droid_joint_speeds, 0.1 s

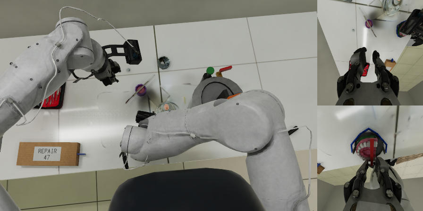R joints 28 -101 -45 -98 135 40 -17, 272 44 51, 0 0 -100, -26 -96 0, 20. L joints -23 -61 20 -75 -8 -40 -65, 501 121 225, 3 -21 -98, -99 -14 0, 15. Camera 188 6 993, 26 -3 -97, -10 -100 0

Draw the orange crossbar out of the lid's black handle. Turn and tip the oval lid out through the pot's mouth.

[0.38, 0.17, 0.17, -0.31, 0.05, 0.14, 0.07, 0.83, 0.00, 0.00, 0.00, 0.00, 0.00, 0.00, 0.00, 0.87]
